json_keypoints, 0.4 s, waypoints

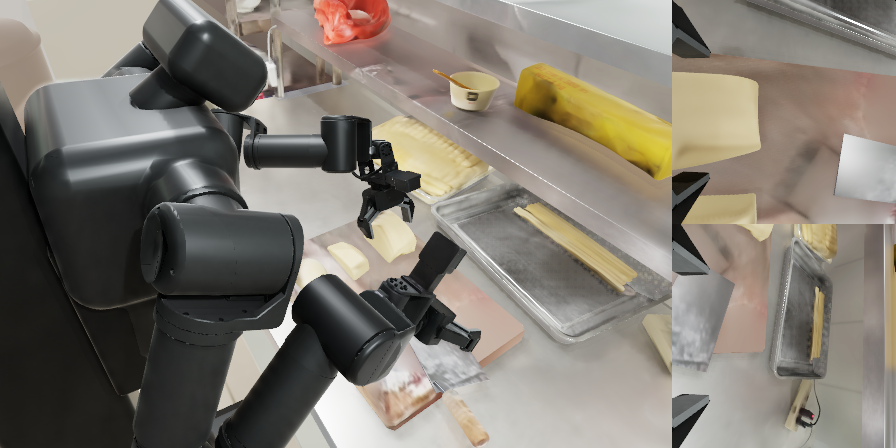R 356 -216 192, 79 15 -59, 17 -99 -1, 107. L 470 127 62, 3 -39 -92, -100 -9 1, 107. Camera -68 -596 818, 37 68 -63, 88 -47 0
{"right": {"points": [260.3, -233.1, 263.0, 344.9, -153.2, 193.2, 366.5, -278.0, 191.5]}, "left": {"points": [466.8, 174.0, 172.3, 407.2, 121.4, 62.4, 533.4, 132.3, 61.7]}}

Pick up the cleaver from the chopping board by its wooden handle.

{"right": {"points": [257.8, -236.2, 260.1, 346.1, -175.6, 190.6, 362.4, -260.9, 191.3]}, "left": {"points": [466.6, 174.9, 180.4, 406.9, 122.5, 70.5, 533.0, 133.3, 69.7]}}
